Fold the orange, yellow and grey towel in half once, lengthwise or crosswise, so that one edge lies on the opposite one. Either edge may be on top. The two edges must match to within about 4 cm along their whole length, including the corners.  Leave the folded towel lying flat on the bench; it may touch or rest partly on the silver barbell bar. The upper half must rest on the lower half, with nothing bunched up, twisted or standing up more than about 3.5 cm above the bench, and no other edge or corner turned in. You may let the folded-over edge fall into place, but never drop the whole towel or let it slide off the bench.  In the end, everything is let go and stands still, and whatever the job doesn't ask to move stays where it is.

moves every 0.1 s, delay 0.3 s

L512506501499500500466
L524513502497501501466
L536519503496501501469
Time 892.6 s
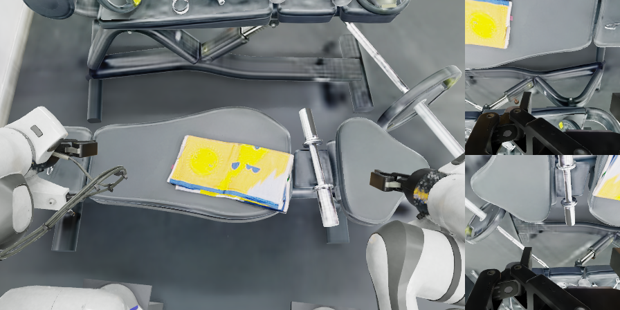C569 R591683310505588548400502507088e562642162 L415685329507588548401502511089e411641179

L546522505495500500478
L549522507496500499487
L550522508496500499500
L550522508496500499500
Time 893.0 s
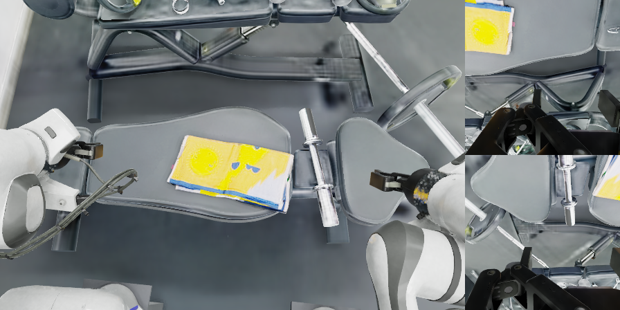C569 R591683310505588548400502507088e562642162 L420689328506589545401500513063e411640180

L550522508496500499500
L551522508495499498500
L551522508495499498500
L551521508495499498500
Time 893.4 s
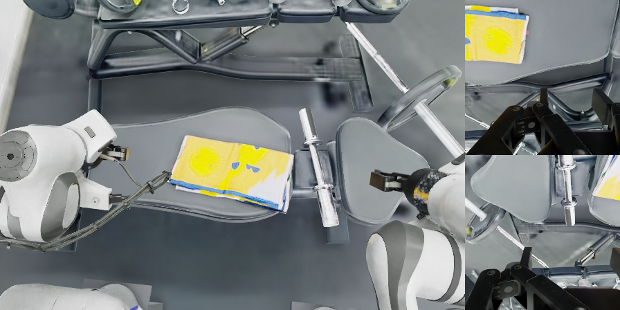C569 R591683310505588548400502507088e562642162 L433695329505592540401499514055e411635185

L552520509495500499500
L553519509495500499500
L554519509495500499500
L554519509495499498500
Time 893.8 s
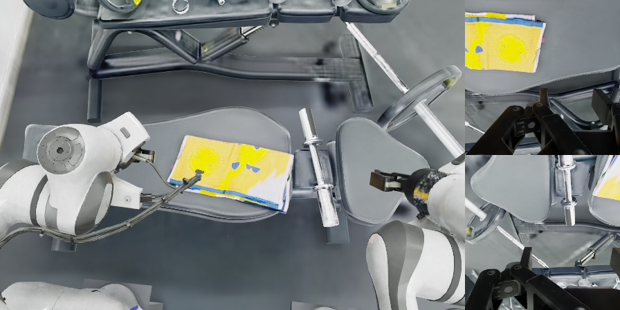C569 R591683310505588548400502507088e562642162 L446703329505593535401499515055e411629192

L554519509495499498500
L554520509495499498500
L555520509494500499500
L555520509494500498500
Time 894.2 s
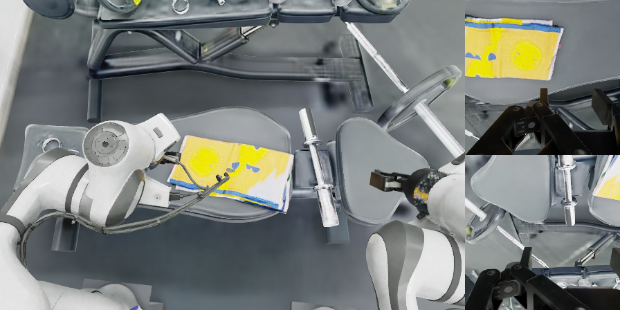C569 R591683310505588548400502507088e562642162 L459710330504595531401499516055e414623201

L556520509494500498500
L556521509494499498500
L556522509494499498500
L555522509495499499500
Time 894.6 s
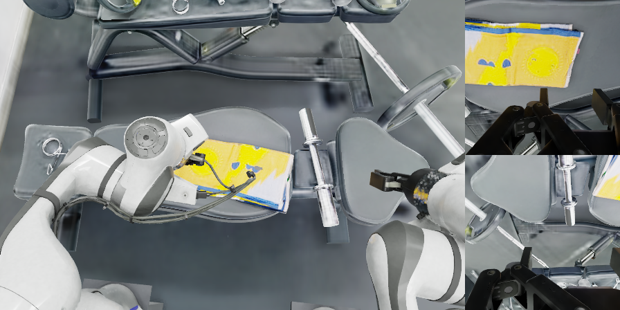C569 R591683310505588548400502507088e562642162 L472716331503597526401498517055e418618213

L553522510495500499500
L552522511495500500500
L550522513496499500500
L550523514496499500500
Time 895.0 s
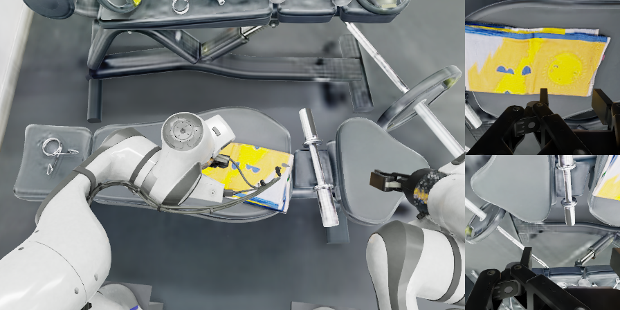C569 R591683310505588548400502507088e562642162 L486723331503598520402500518055e423615226

L550523514496499500500
L550524514495499500500
L550524514495499500500
L550525513495499500500
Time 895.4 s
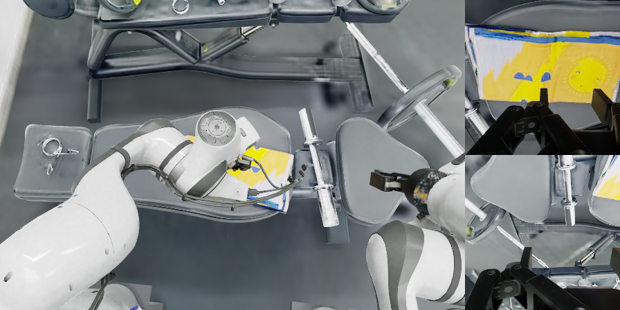C569 R591683310505588548400502507088e562642162 L499730331502599514402499519055e428614240

L550526512495500500500
L549527510495500501500
L549527509494500501500
L549528508494499502500
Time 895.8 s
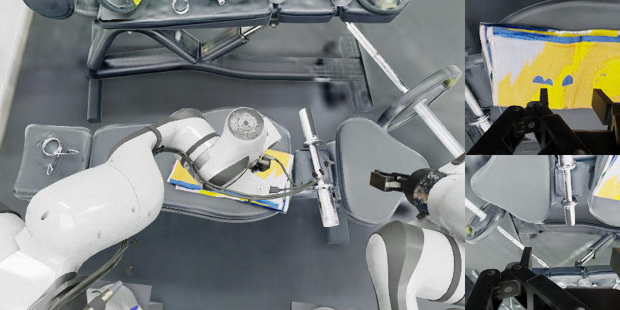C569 R591683310505588548400502507088e562642162 L512738333502599510402500520055e433617256

L548529508495499502500
L546530509495499502500
L544532510496499502500
L541534511497499502500
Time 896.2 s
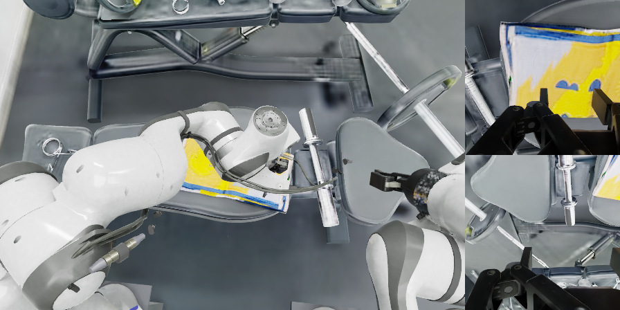C569 R591683310505588548400502507088e562642162 L524746333502600504402501521055e439623271

L539536511
L535535510
L527526510
L522522509502498502500
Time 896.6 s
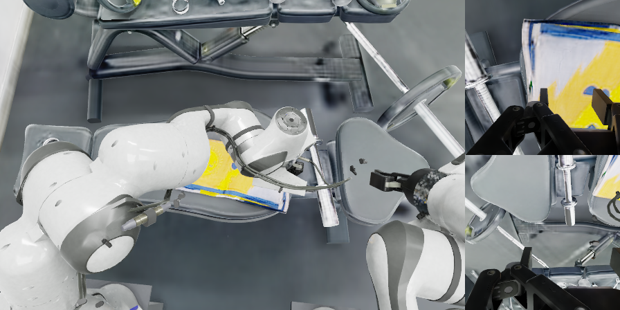C569 R591683310505588548400502507088e562642162 L536756334502600500402502522055e446631282

L517519510502498502500
L514517509502498502500
L513515508502499501500
L511513508503499501500
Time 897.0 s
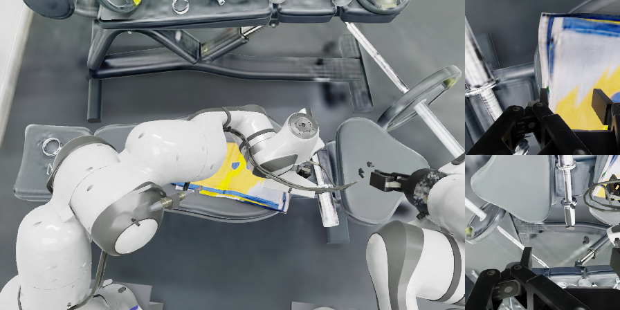C569 R591683310505588548400502507088e562642162 L543766334501600498402501522055e452639288

L511510508503499501500
L510508508503499500500
L511507508503499500500
L510507508503499500500
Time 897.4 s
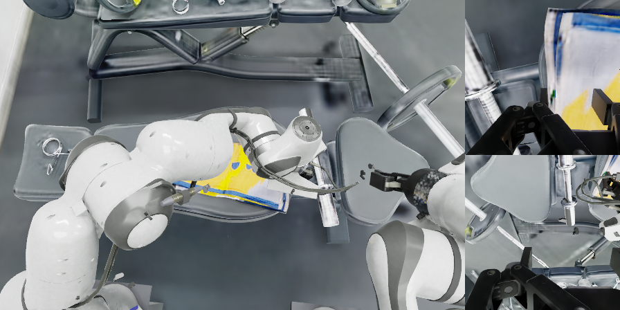C569 R591683310505588548400502507088e562642162 L545771334500600497402500522055e455643290

L510507508503498500500
L509505507503498500500
L509503507504499500500
L508500507504499500500
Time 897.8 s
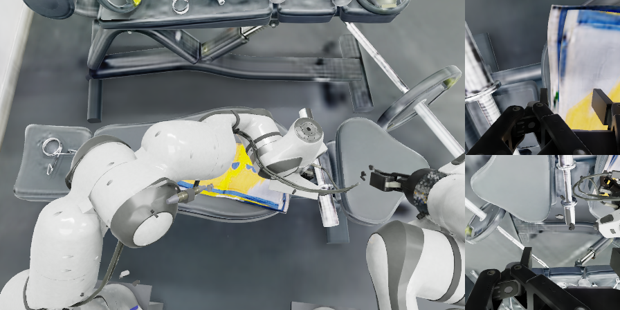C569 R591683310505588548400502507088e562642162 L546774334499600497402500522055e456645291

L507499507504499500500
L507498507503499499500
L506498507503499499500
L505499506
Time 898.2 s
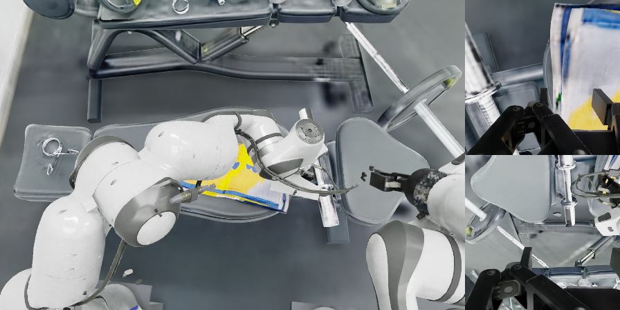C569 R591683310505588548400502507088e562642162 L547775334499600497402500522055e457646292

L503500503
L502500501
hold
hold
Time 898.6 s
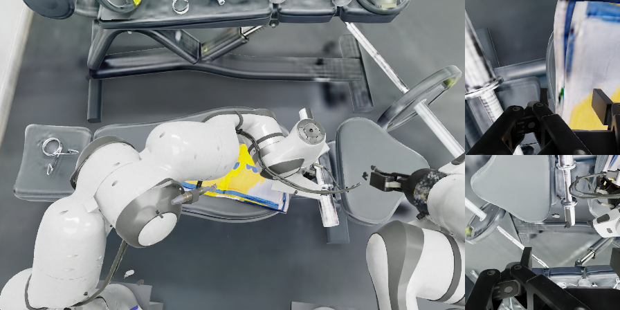C569 R591683310505588548400502507088e562642162 L548774336500600499402500521055e457646291

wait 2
L501501499
L502502497
L504502495
L505503494500499501500
L504505495
L503507497
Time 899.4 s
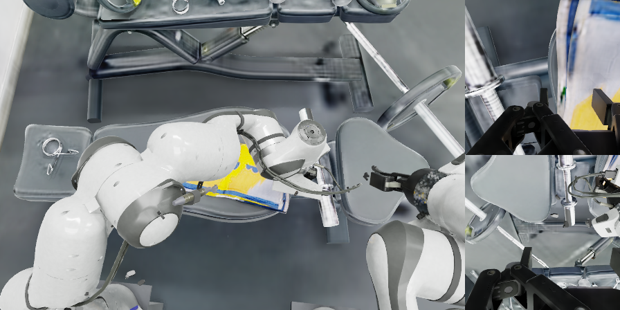C569 R591683310505588548400502507088e562642162 L549775336500600500402500521055e458647291

L501507499
L500508501
L500508501
L500507501
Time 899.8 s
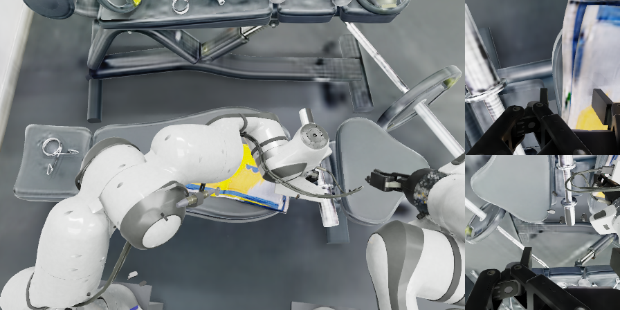C569 R591683310505588548400502507088e562642162 L550776334499600500402499520055e459647291

L501508500
L501508500
L501507500
L501508500
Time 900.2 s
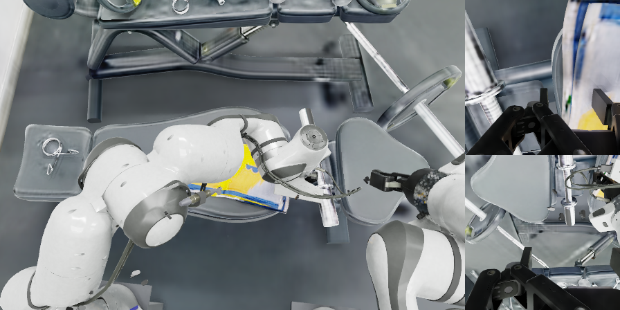C569 R591683310505588548400502507088e562642162 L550779335499600500402499520055e460649292

L501510500
L501511500
L501513500
L500500500
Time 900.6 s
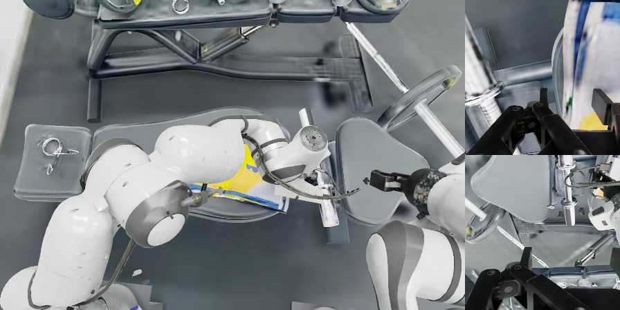C569 R591683310505588548400502507088e562642162 L550780335499600500402499520055e460649292

L500500500
hold
hold
L500499499500500500460
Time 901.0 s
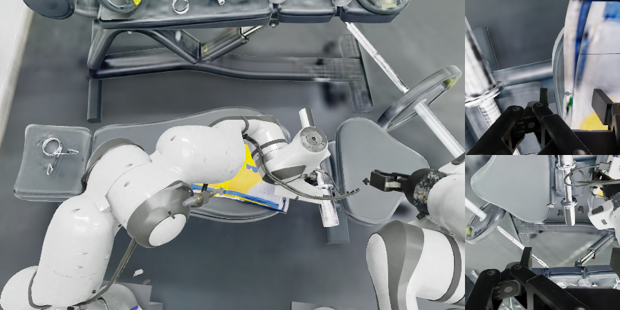C569 R591683310505588548400502507088e562642162 L550780335499600500402499520055e461650292

L500498499500500500460
L500499499500500500460
L500500497499500500460
L500501496499500500466
L500502495499500500475
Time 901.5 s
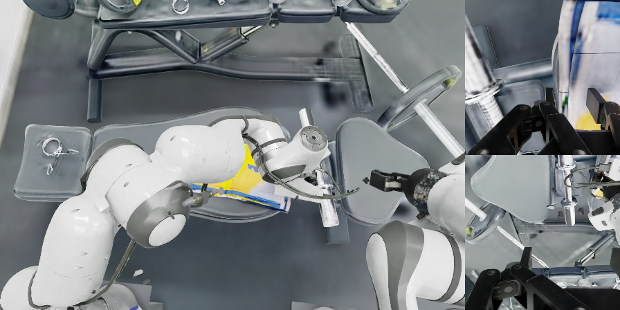C569 R591683310505588548400502507088e562642162 L550780335499600501402499520039e461650292

L496503496499500501485
L496503497499500501491
L496502497499500501491
L496502497499500501491
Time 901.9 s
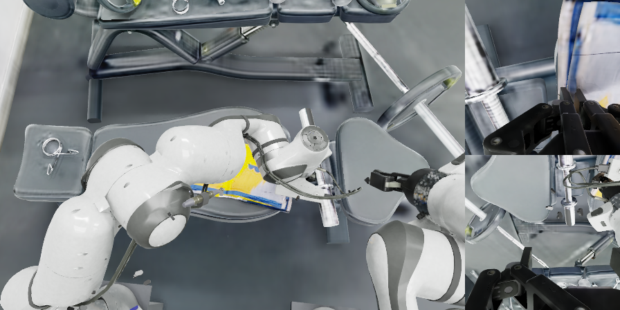C569 R591683310505588548400502507088e562642162 L551779335500600501402499520009e461649292

L496502497
L496502497
L494489498499500498491
L493476498498500496491
L485455499497500491491
L479435501497501487491
L468422505498502484491
L471436504500503488491
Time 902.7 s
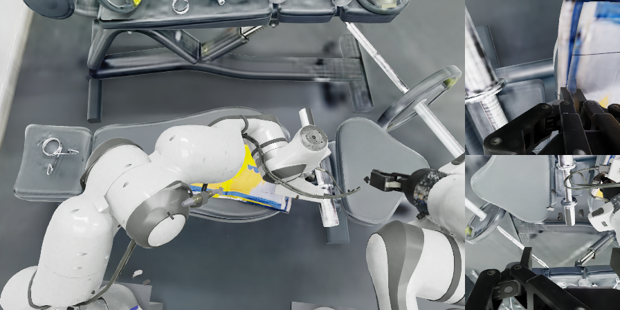C569 R591683310505588548400502507088e562642162 L550779335500600500402500519009e459648291

L465438503501503489491
L460443501501503487491
L453440502500503485491
L447447505501503486491
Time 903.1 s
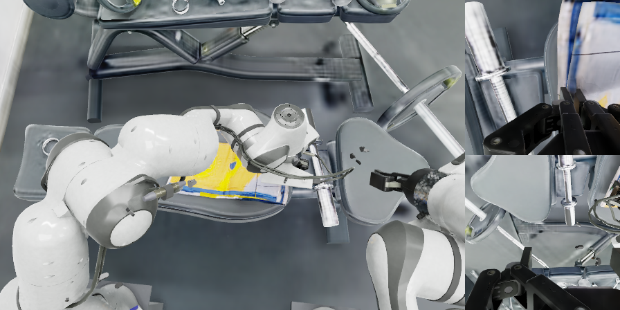C569 R591683310505588548400502507088e562642162 L543763338513599495402513517009e447638289

L446454507503503488491
L450462505503503489491
L466472502504503492491
L466477503504503493491
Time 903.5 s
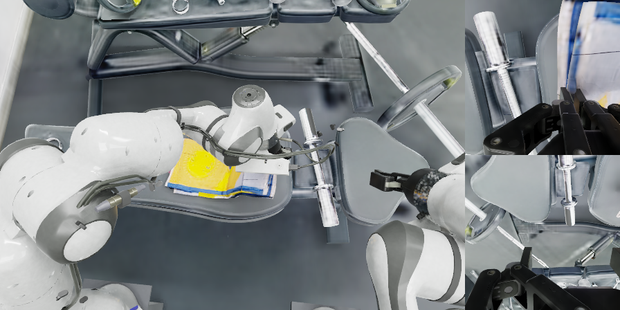C569 R591683310505588548400502507088e562642162 L531749340526596490405528516009e435628282

L465479504504503492491
L459478506503503491491
L467481505504503494491
L464484504503503494491
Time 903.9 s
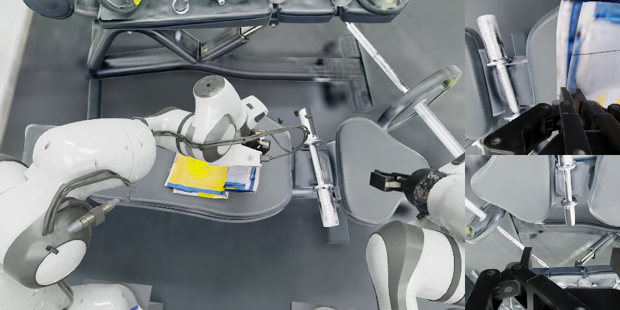C569 R591683310505588548400502507088e562642162 L519743341535593489408537515009e428622274

L464486503503503493491
L458487504502504492491
L467488504502504494491
L466492505502503494491
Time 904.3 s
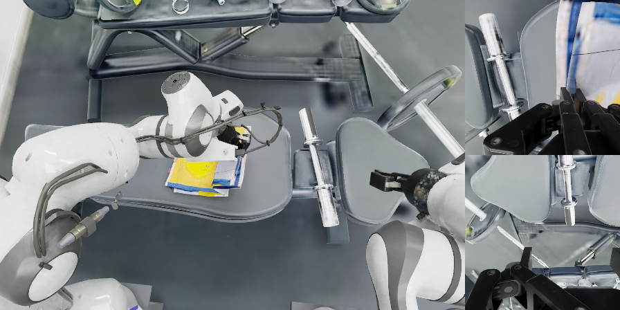C569 R591683310505588548400502507088e562642162 L508741344543590489411544514009e426619268

L466495505502503492491
L461499506502503491491
L470497505502503493491
L470501506502503492491
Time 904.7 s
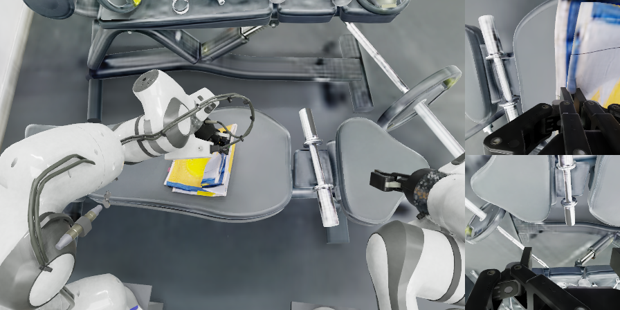C569 R591683310505588548400502507088e562642162 L497741346549586488415550514009e424618266

L472504507502504491491
L468509508502504489491
L477507507501503491491
L478512508501503490491
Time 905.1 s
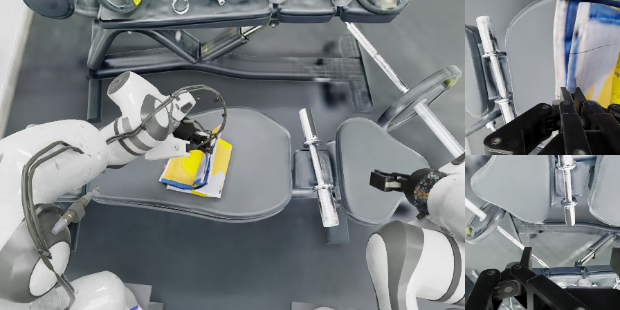C569 R591683310505588548400502507088e562642162 L486744347554583487418555513009e421618266

L480516509501503489491
L477520510501503488491
L484514510501503489491
L485517512502503490491
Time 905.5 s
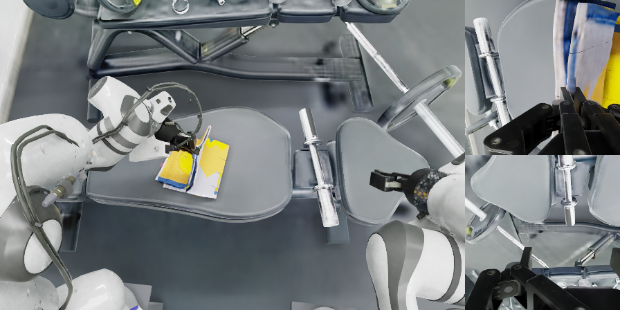C569 R591683310505588548400502507088e562642162 L476750349559579486422561513009e416620271

L486521513502503492491
L484529513502502493491
L486529512503502495491
L488536511503502497491
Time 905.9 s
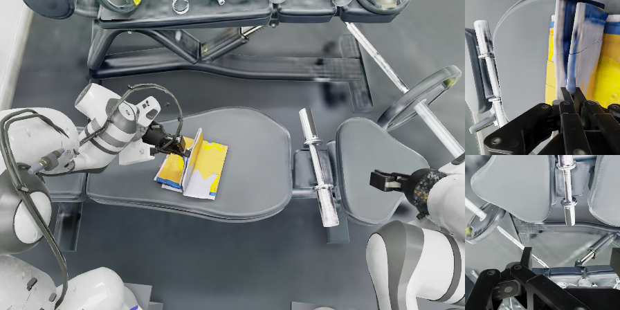C569 R591683310505588548400502507088e562642162 L469756349565574484427567512009e410623277

L491540510504502499491
L495543509504503500491
L499545507504503501491
L503547506503504501491
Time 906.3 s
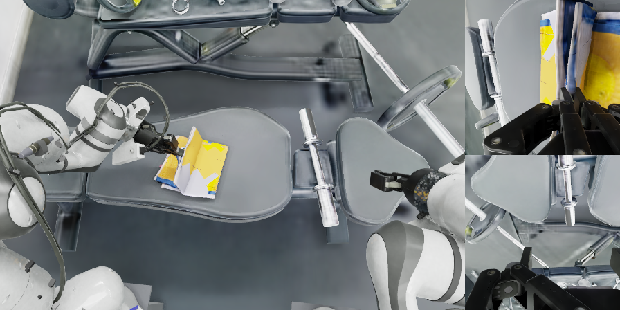C569 R591683310505588548400502507088e562642162 L464758351569570484430571511009e406626281

L507547505503504501491
L511547504503504501491
L515547503503504501491
L517542501502505501491
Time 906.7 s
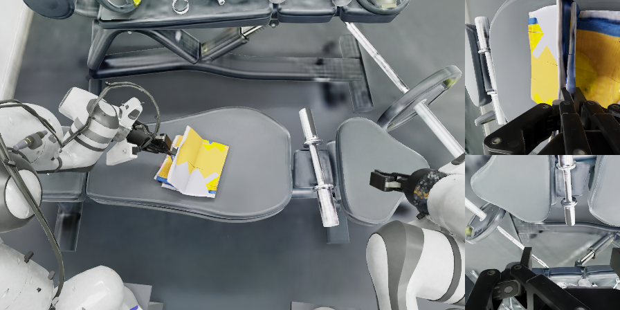C569 R591683310505588548400502507088e562642162 L459761352570570485431571510009e404628283

L512527504503504500491
L505512509504504500491
L503507510505504501491
L503506510505504502491
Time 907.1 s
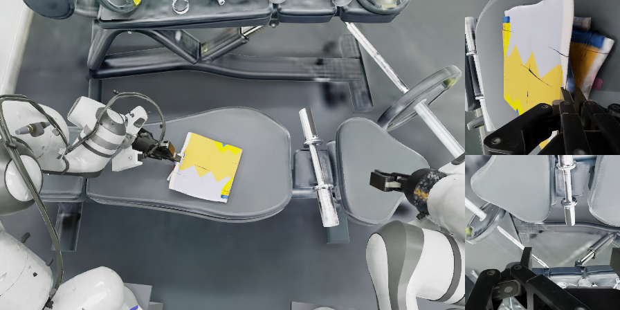C569 R591683310505588548400502507088e562642162 L460772351570570484431571510009e401633289

L503505509505503502491
L503505509504503502491
L503505509504503502491
L503505509504503502491
L503505509504503502491
L503505509504503502491
L503503510504503502491
L502500510504503502491
L502500510504503502521
L502500510504503502521
L502500510504503502521
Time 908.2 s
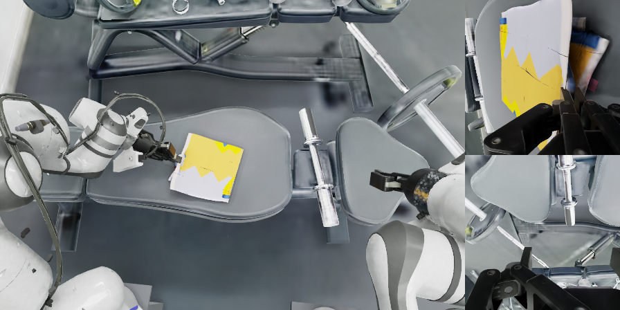C569 R591683310505588548400502507088e562642162 L461773351570569484431572510009e400634291

L502499510504503501512
L502497509504502501500
L501497507503502500500
L501498504
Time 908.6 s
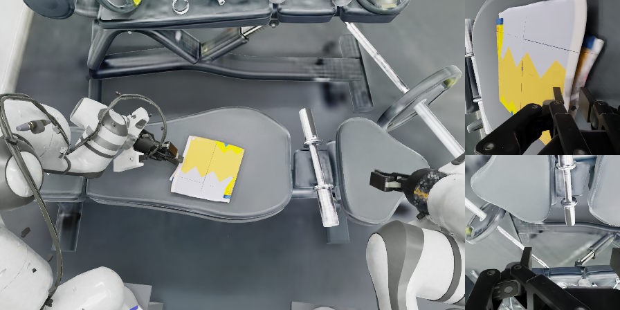C569 R591683310505588548400502507088e562642162 L461774351569570484430571511028e400634291

hold
hold
hold
hold
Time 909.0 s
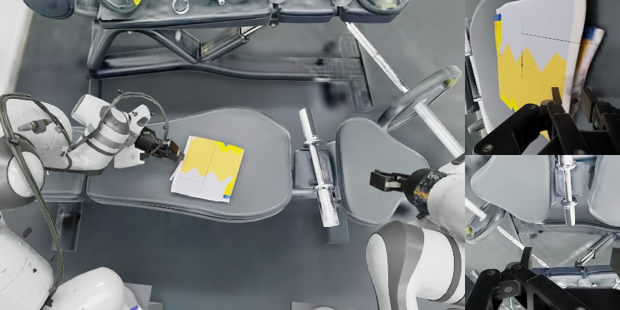C569 R591683310505588548400502507088e562642162 L461773353568571484430570514030e401634291

hold
L491489501
L483479503
L471461504500499500540
L462444503499500500540
L459431501499500500540
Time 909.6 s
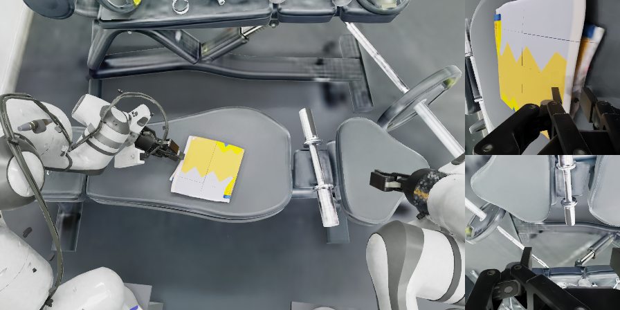C569 R591683310505588548400502507088e562642162 L461773354568571485430570515030e400634291

L460425499498499501540
L465422496497499502539
L470422494496499503530
L480444493496499503522
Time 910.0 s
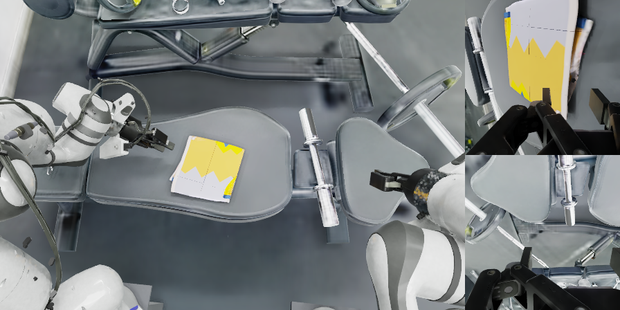C569 R591683310505588548400502507088e562642162 L452760358570570486432571517054e400629284

L488465492497498502513
L495484491496498501505
L498493490496498501500
L498496490496498500500
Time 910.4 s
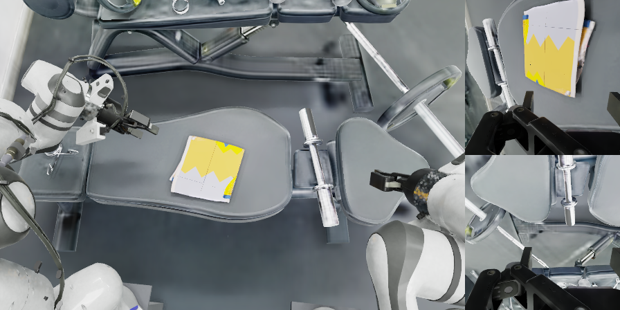C569 R591683310505588548400502507088e562642162 L444741360569571486431570518087e405622274

L498496491496498500500
L498496492497499501500
L498496494
L499497496
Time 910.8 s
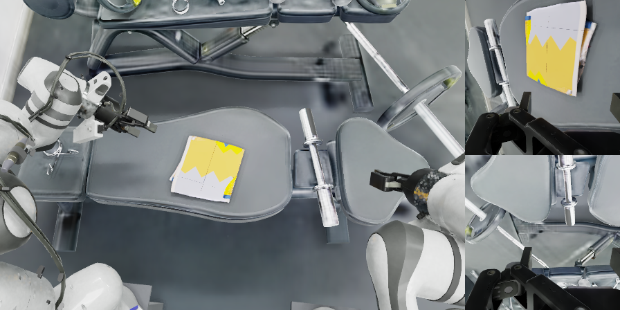C569 R591683310505588548400502507088e562642162 L444739359569571485431571517089e406621272

L499498497
hold
hold
hold
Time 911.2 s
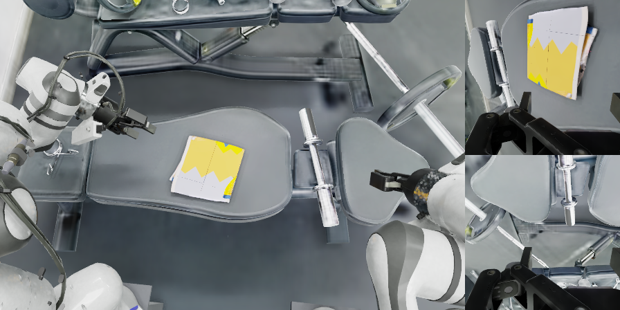C569 R591683310505588548400502507088e562642162 L443738357569571484431570515089e406621271

hold
hold
hold
hold
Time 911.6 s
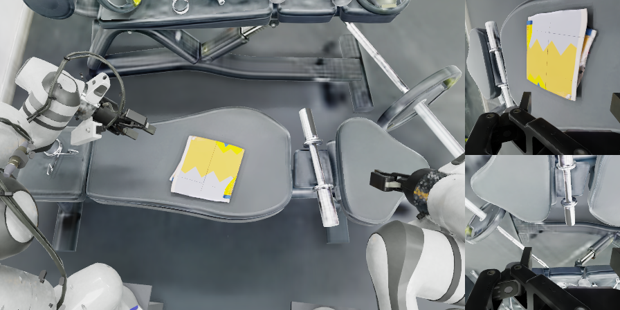C569 R591683310505588548400502507088e562642162 L443738357568571484430570515089e407620270

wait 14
L500499502
L500499502
hold
hold
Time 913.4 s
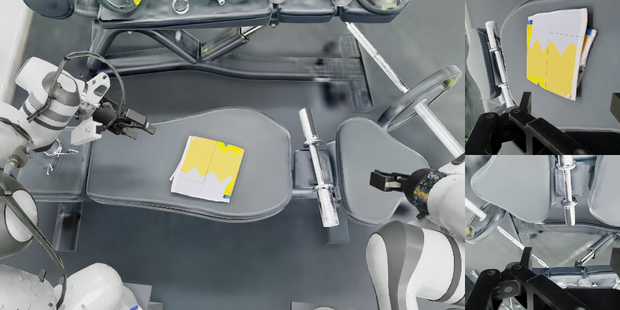C569 R591683310505588548400502507088e562642162 L443738357568571484430570515089e407620271

done
